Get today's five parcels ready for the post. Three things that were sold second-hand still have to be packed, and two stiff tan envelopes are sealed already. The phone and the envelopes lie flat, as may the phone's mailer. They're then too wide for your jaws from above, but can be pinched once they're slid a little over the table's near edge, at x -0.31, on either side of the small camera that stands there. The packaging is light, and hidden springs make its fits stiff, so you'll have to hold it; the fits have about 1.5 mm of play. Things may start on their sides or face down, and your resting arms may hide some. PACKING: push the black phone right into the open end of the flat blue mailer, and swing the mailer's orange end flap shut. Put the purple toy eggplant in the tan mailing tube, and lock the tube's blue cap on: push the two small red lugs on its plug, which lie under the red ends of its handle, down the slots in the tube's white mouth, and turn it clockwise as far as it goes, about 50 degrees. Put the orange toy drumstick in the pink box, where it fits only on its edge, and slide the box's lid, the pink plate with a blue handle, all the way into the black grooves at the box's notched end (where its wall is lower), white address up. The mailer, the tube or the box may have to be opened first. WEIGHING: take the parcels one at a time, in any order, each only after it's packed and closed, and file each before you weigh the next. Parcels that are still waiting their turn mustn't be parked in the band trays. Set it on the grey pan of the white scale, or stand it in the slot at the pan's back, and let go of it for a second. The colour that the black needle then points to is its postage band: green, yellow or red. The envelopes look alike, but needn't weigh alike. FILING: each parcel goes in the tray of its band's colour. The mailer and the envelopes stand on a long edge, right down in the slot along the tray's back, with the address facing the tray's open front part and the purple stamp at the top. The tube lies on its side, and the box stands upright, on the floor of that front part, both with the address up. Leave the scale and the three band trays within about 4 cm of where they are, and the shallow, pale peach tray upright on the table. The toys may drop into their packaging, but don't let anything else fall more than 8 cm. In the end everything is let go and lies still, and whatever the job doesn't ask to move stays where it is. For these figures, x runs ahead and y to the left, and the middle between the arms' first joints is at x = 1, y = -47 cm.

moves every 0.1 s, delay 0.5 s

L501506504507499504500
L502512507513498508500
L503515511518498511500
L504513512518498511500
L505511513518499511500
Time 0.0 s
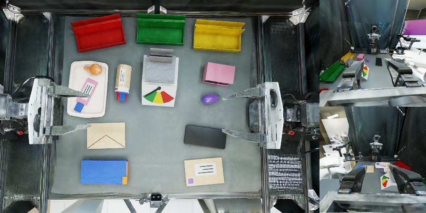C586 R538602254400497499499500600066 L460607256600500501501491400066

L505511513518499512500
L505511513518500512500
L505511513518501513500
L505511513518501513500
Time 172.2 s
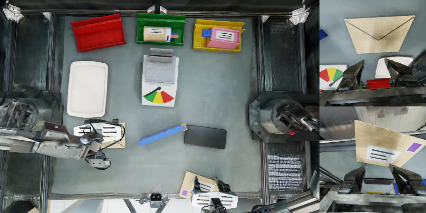C586 R548676194503596527400501509066 L453670250498596527400499497066

R496506503
R496503504
R495500503
R496497503
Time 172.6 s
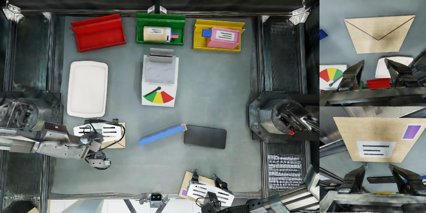C586 R547676198509596526404502528066 L453670250498596527400499497066

R495497499
R495499497
R493498495500500501500
R493498495499499501500
R493499496500495501500
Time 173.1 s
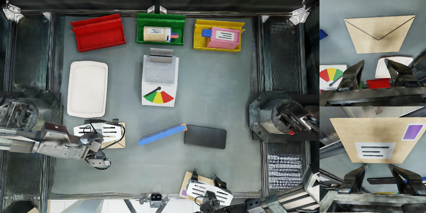C586 R547677198510596526404502529066 L453670250498596527400499497066

R492499497500492501500
R492498496500490501500
R492498497500490501500
R492498496500490501500
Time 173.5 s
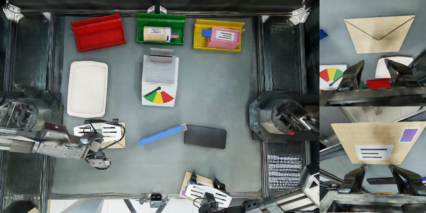C586 R546677196510596526404502529066 L453670250498596527400499497066

R491499497500491501500
R491499496500490501500
R491498496500490501500
R493498497500494501500
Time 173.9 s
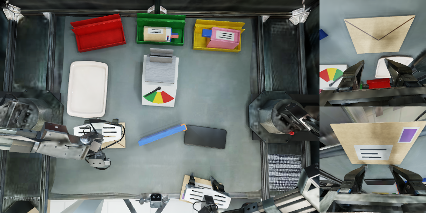C586 R544677195508596527402502520066 L453670250498596527400499497066

R494498499
R496498501
R497498502
R497498502
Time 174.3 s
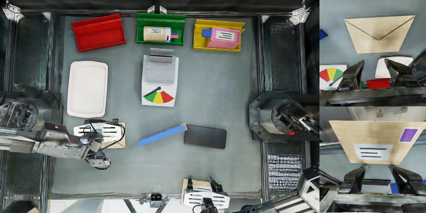C586 R542677193504596528400502507066 L453670250498596527400499497066

R498498501
R498498501
R498498501
R499498500
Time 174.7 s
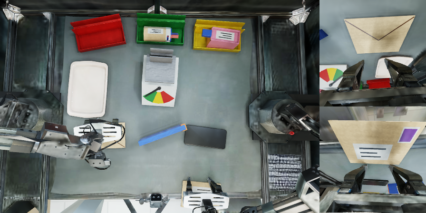C586 R542677192503596528400502504066 L453670250498596527400499497066

R499498500
R499498500
R499498500
R499498500
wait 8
R498485503
R498471506
R498466507
R493464505
R489464503
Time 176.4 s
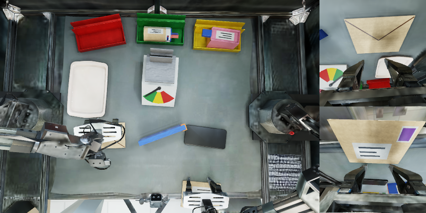C586 R541677192503596528400502503066 L453670250498596527400499497066

R486462503
R490473502
R491473504500500500491
R490469506500500500492
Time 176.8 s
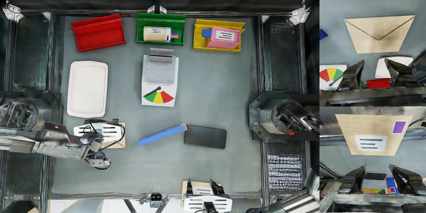C586 R540667194502596528400501503066 L453670250498596527400499497066

R488462508500500500495
R491472506
R494474511500501502490
R497471516501501504491
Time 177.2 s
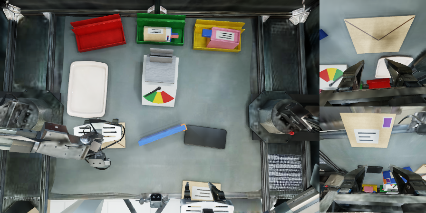C586 R536656195502596528400501503064 L453670250498596527400499497066

R498474515501500504495
R500487511502502510500
R502499506503502516500
R505506502504502520494
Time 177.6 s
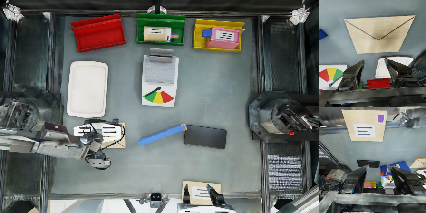C586 R532645197502596528400501503055 L453670250498596527400499497066

R507509498504501521494
R508512497505500521495
R507514497505501521500
R507516495505501521500
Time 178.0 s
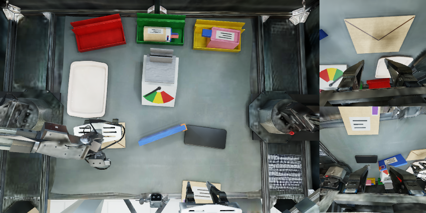C586 R531637203493596529401491506049 L453670250498596527400499497066

R507516493505500522500
R508518490506500522495
R508519488506500521495
R508522485507500521495
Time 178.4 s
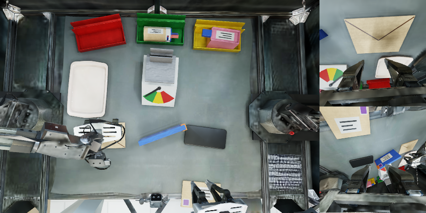C586 R532638203469589532407465509042 L453670250498596527400499497066

R508526483507501521500
R507526480508501521500
R507527478508501521500
R507527475508501521500 L503505501
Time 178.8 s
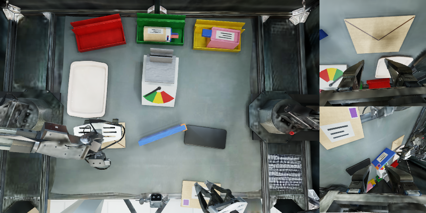C586 R534641200447576536421439512038 L453670250498596527400499497066

R506526470508501522500 L505510501
R505524465507501522500 L506514502
R504524463506501522500 L506515502501500499500
R503517473505500516500 L505511502
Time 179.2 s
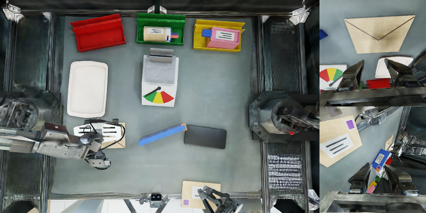C586 R536647193430558541441420512035 L453670250498596527400499497066

R503516472504500515500 L503507501
R502516469504501515500 L500506501
R503517469504501515500 L500505500
R504515471503500513500 L500505500
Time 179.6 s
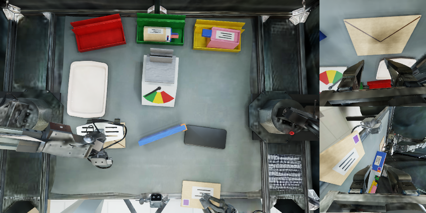C586 R538655183419536547464407509035 L454673250499596527400499497066

R504513476503500511500 L499504500
R503511481502500509500 L499504501
R503508484502500508500 L499503500
R503507487502499507500 L499503500
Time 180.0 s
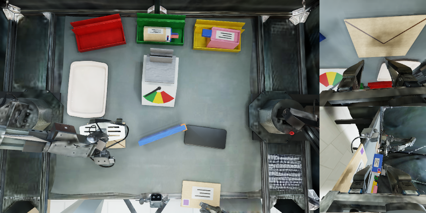C586 R538660173415520550481402505035 L455676251500596528400500498066

R503506489502499506500 L498503501
R503507490502499505500 L499502500
R503506490501499505500 L499502500
R504506490502499505500 L499503501
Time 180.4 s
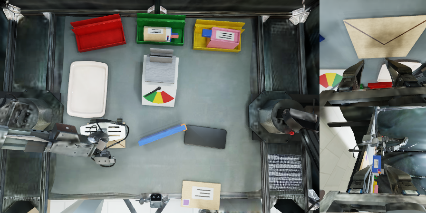C586 R539663165415509551492400504035 L455676251500596528400500497066

R504505491502499504500 L499502500
R504504494502499503500 L500502500
R504504496 L499502500
R504504497 L499502500
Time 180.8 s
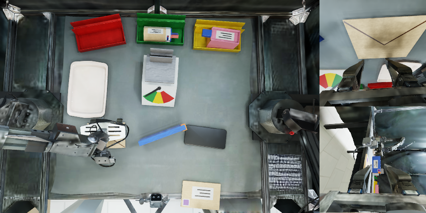C586 R538665162415504552497400503035 L455677251500596528400500497066

R504503498 L499502500
R504503498 L499502500
R503502498 L499502500
R501501499 L499502500
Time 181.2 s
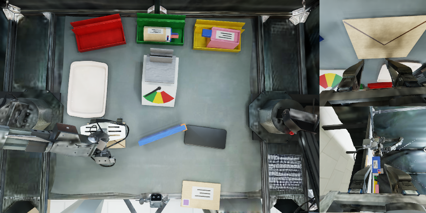C586 R539665160415502552500400503035 L455677251500596528400500497066

L499502500
L499502500
L499502500
L499502500
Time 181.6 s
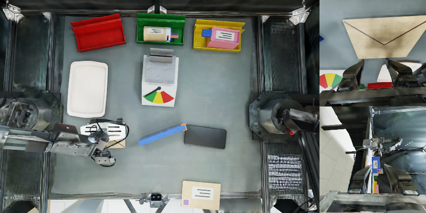C586 R539666159414500552500400502035 L455677251500596528400500497066

L499502500
L499502500
hold
L499502500
R501510499 L498500499
R501519498501500500500 L497496497
R501525500 L497497494
R501526502 L498497490
R501519511 L500498479500498500500
R501511519 L502498470500495500500
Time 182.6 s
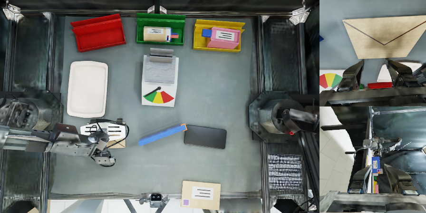C586 R539666159414500551501400501035 L455677251500596528400500497066

R500505525 L503498463499495499500
R498498527 L503497461499495499500
R498494518 L502497461499494499500
R497493510 L503497461499493499500
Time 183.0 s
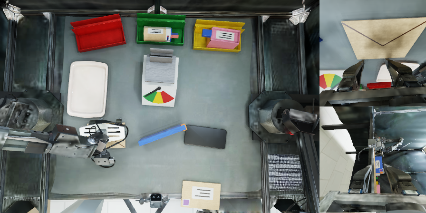C586 R540674159414499551502400501035 L454677249498596528400499496066

R498494504 L504497461499493500500
R498493502 L505497461499494500500
R498495502 L507497462500498499500
R498498502 L509497461
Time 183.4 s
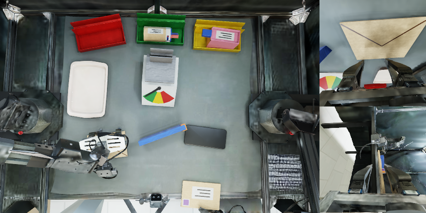C586 R541678166413498550502400499035 L454677239496596528401499488066

L510497461499504499500
L511497460498507499500
L511497461498509499500
L511497460498510499500
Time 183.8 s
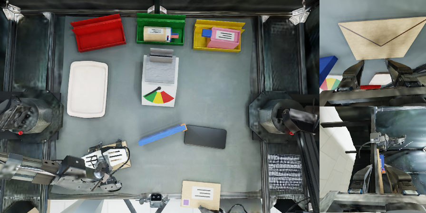C586 R540677168414499551501400500035 L455677227493596528402499479066

L509497459499510500500
L507497462499509500500
L504497471499507500500
L503497473498506499500
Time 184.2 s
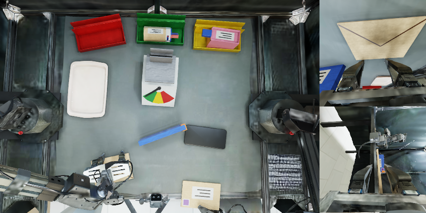C586 R540677168414499551501400500035 L458677216494596529402499482066

L503497475498505499500
L502497476498505499500
L501496480498504499500
L500497482498503500500
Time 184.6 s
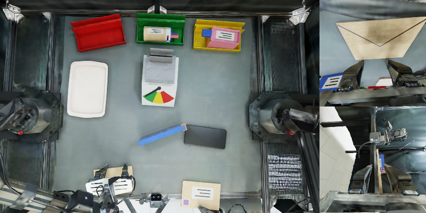C586 R540677168414499551501400500035 L461677205497595530400499492066

L500497483498503500500
L500497483498503500500
L500497482498504499500
L500497482498504499500
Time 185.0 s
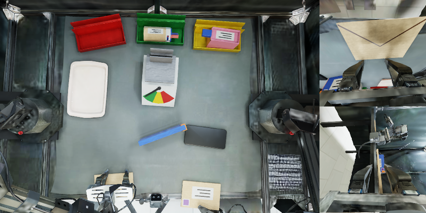C586 R540677168414499551501400500035 L462677200498595530400499495066

L500497484498503499500
R500500500500500500465 L499497486498503500500
R501499499500500500465 L499497489
R500500499500500500480 L499497490
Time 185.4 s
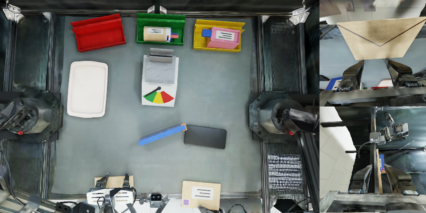C586 R540677168414499551501400500035 L462677197498596529400499496066

R500500500500500500495 L499497490
R500500500500500500495 L499497491
R501500500500500500495 L498498493
L499497493
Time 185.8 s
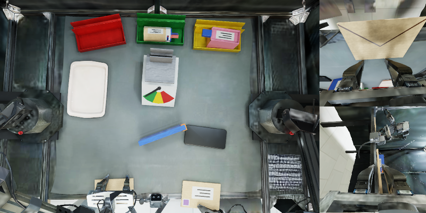C586 R540676168414499551501400500013 L462677195499596529400499498066

L500497494
L501497498
L502498500
L501498501
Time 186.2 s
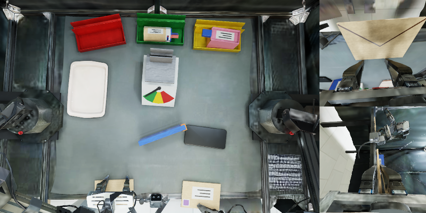C586 R540676168414499551501400501006 L462677194498596529400499498066

L501498501
L502499501
L501498501
L501498501
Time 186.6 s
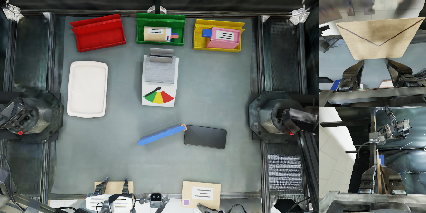C586 R540676168414499551501400501006 L462677193499596528400499500066

L502498501
L501499500
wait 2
R500490501 L499479503
R500478501 L497460507
R500462509 L487444507
R500453518 L478438505
R498450529500502497495 L470439503500500500495
R496450537498504494495 L465440503501500500495
R494452543495508490495 L465441505501500498493
R493454547493511487495 L467441507500499495495
R493459546490511487495 L475450506500499487494
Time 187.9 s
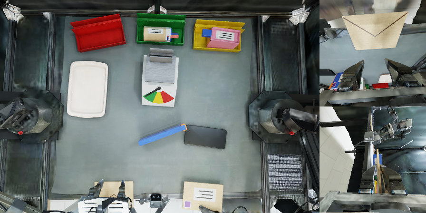C586 R540668170414500551501400501006 L459663195499596528400499500066

R494463544488511487495 L480461506501498482500
R494469539487510489495 L486476506503499481494
R495472534487508490495 L491487507504499482500
R496480526490506492495 L495493506504499485500
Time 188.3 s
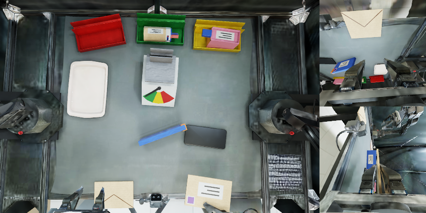C586 R539650183418509556494400506006 L448642196501596528400501500059

R496480525489505493495 L498498505503499485500
R495481527488505492495 L500501504503499483500
R495485523490504494495 L500503503503499486500
R494484524489505495495 L502506502503499485494
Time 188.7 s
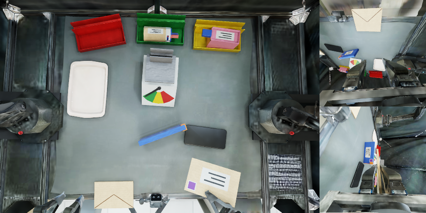C586 R537636198429530563481405524006 L442628198520594529402522498052

R494483526488505494495 L505509502503499483494
R494485522490504495495 L504509500503500486500
R493485523488505496495 L505511498503500485500
R492483524486504496495 L508514497503499483500
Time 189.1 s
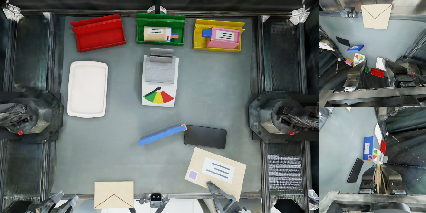C586 R536627207437546563476412540006 L441625199537587531409540496051

R492485520488503497495 L507516497504499486500
R490484521487504499495 L508520494505500486493
R490483523486504499495 L511524492505499483493
R489483520487503499495 L510522493505499485500
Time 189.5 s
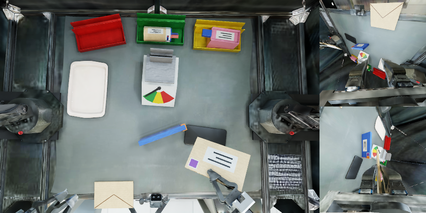C586 R535621217444558559474420554006 L442627199552579533418556495045

R488483523487503500495 L510523490505500486500
R487483524486503500495 L512526488505499484500
R487484524487503501495 L511525488505499485500
R486484527488504502495 L511526485505500485494
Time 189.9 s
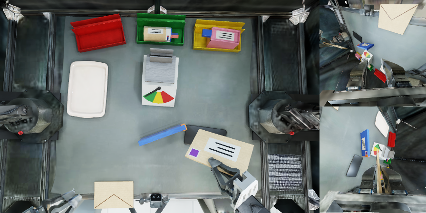C586 R534615226449569551475431568006 L445630198565567535430571493041

R485483527487503503495 L512527483505500485494
R484484528487502503495 L512526481505499485500
R483485530487502504495 L511525477504499485500
R482486531488502505495 L511525475503499484500
